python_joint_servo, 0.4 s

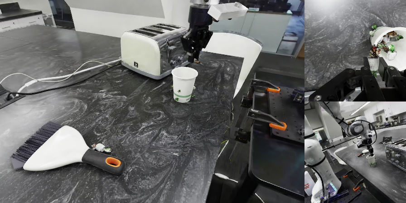R joints -5 0 4 -153 3 155 21, 428 -10 143, 2 2 -100, 44 90 3, 20. Camera 305 581 385, 35 -73 -59, -90 -43 0
arm.servo_j([-0.093, 0.005, 0.068, -2.664, 0.058, 2.707, 0.368])
arm.gripper.move(0.020)

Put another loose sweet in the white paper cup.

arm.servo_j([-0.033, 0.042, 0.122, -2.612, -0.004, 2.672, 0.442])
arm.gripper.move(0.000)
